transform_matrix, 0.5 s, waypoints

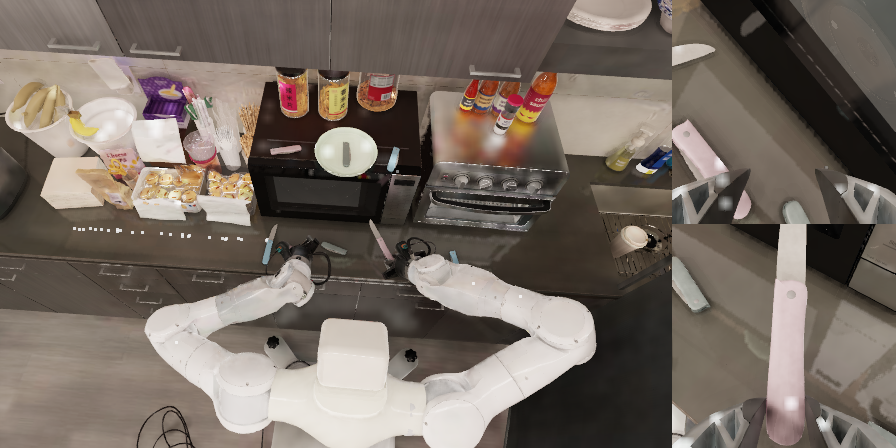R 459 -115 81, 53 35 -77, 59 -81 4, 19. L 481 167 89, 80 4 -60, 48 -65 59, 37. Camera -84 34 1216, 50 3 -87, 10 -100 2
right matrix: 0.610 0.586 0.534 0.459 0.470 -0.810 0.351 -0.115 0.638 0.037 -0.769 0.081; gripper: 0.019
left matrix: 0.363 0.483 0.797 0.481 0.762 -0.646 0.044 0.167 0.536 0.591 -0.602 0.089; gripper: 0.037

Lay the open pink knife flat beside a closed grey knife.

right matrix: 0.833 0.354 0.424 0.458 0.314 -0.935 0.164 -0.127 0.454 -0.003 -0.891 0.052; gripper: 0.000
left matrix: 0.332 0.758 0.561 0.486 0.828 -0.520 0.212 0.159 0.453 0.394 -0.800 0.078; gripper: 0.038
